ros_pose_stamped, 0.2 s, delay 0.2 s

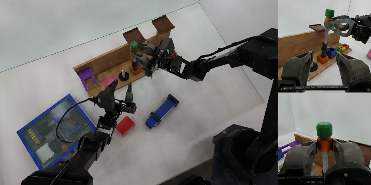R 499 -164 186, 83 56 0, 56 -83 -4, 26. L 418 -67 148, 68 -73 -13, -72 -69 12, 48. Camera 153 15 763, 31 -17 -94, -51 -86 -1
right_pose: {position: {x: 0.4990, y: -0.1645, z: 0.1861}, orientation: {x: -0.682, y: -0.194, z: -0.671, w: 0.217}}
right_gripper: {position: 0.0259}
left_pose: {position: {x: 0.4176, y: -0.0669, z: 0.1476}, orientation: {x: 0.706, y: -0.258, z: 0.588, w: 0.299}}
left_gripper: {position: 0.0476}

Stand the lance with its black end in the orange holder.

right_pose: {position: {x: 0.4991, y: -0.1645, z: 0.1861}, orientation: {x: -0.682, y: -0.194, z: -0.671, w: 0.217}}
right_gripper: {position: 0.0000}
left_pose: {position: {x: 0.4252, y: -0.0717, z: 0.1504}, orientation: {x: 0.662, y: -0.285, z: 0.627, w: 0.296}}
left_gripper: {position: 0.0478}
